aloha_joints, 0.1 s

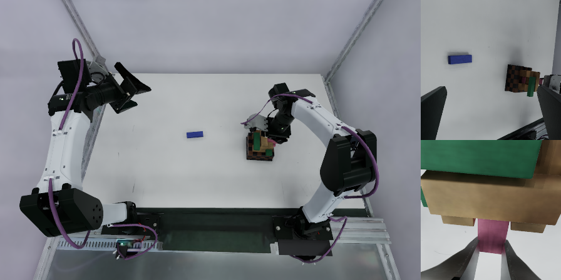R joints 15 102 80 -65 -5 -71, 321 -241 97, 2 11 -99, 100 -7 1, 23. L joints 10 76 79 -39 34 -34, 366 264 299, 75 -42 -51, 11 -68 72, 92. Camera -103 13 852, 48 2 -88, 2 -100 -1
[0.177, 1.334, 1.380, -0.683, 0.588, -0.595, 1.00, 0.259, 1.775, 1.401, -1.133, -0.089, -1.233, 0.26]

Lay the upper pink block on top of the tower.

[0.177, 1.334, 1.380, -0.683, 0.588, -0.595, 1.00, 0.219, 1.762, 1.399, -1.176, -0.020, -1.276, 0.14]
